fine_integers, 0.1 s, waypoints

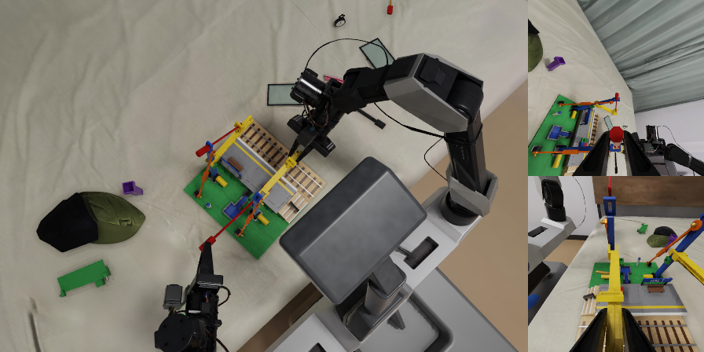R 330 -108 186, -6 67 -74, 100 10 1, 15. L 289 180 330, 71 -61 -36, 4 -47 88, 14. Camera 207 104 1060, 15 -14 -98, -67 -74 0
33020,-10758,18592,-16882,-18683,-6671,1480,28895,17989,32986,19550,5174,7826,1367

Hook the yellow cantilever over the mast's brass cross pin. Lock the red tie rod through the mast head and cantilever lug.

32712,-9640,18530,-16894,-18682,-6498,0,28834,18027,32984,19605,5226,7720,0
